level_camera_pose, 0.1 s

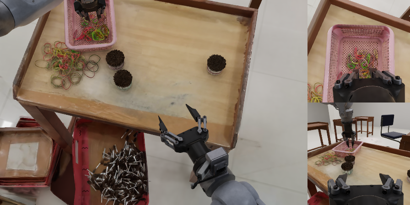R 51 872 344, -39 34 86, 91 1 41, 80. L -195 964 705, -5 97 22, 97 0 22, 26. Camera 1193, 0 92 39, 100 0 0
R513718336461534586591501541080 L451741426495597522597500522026

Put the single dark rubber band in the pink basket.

L451741427495597522597500523019
